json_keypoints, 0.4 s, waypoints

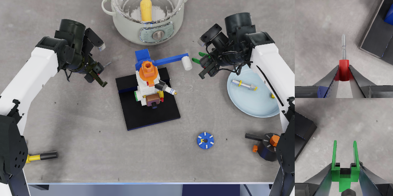R 462 -183 111, 36 30 -88, 67 -74 2, 34. L 450 148 93, 30 -29 -91, -76 -65 -4, 13. Camera 2 6 878, 41 -1 -91, -2 -100 0
{"right": {"points": [418.2, -219.7, 216.7, 443.6, -163.0, 110.6, 480.0, -203.2, 111.7]}, "left": {"points": [414.0, 183.2, 201.8, 437.3, 137.4, 92.0, 462.7, 159.0, 93.5]}}

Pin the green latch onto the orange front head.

{"right": {"points": [345.9, -202.3, 319.1, 385.5, -168.7, 210.5, 397.4, -184.7, 211.7]}, "left": {"points": [365.3, 162.9, 313.1, 366.7, 100.3, 210.2, 385.8, 106.1, 208.9]}}
